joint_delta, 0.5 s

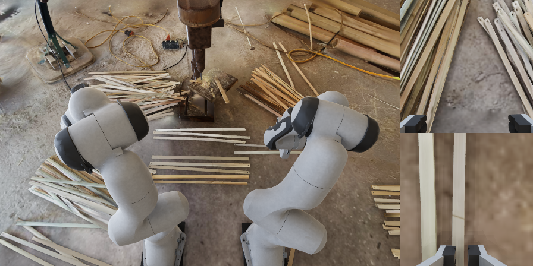R joints -31 30 11 -137 -23 165 -44, 457 -349 21, -1 -1 -100, 100 -3 -1, 10. L joints 24 12 11 -130 -3 142 -8, 440 512 183, 0 0 -100, 100 0 0, 78. Camera -189 29 1140, 54 3 -84, 2 -100 -2

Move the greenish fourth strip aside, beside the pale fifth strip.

R501507498504499508485490
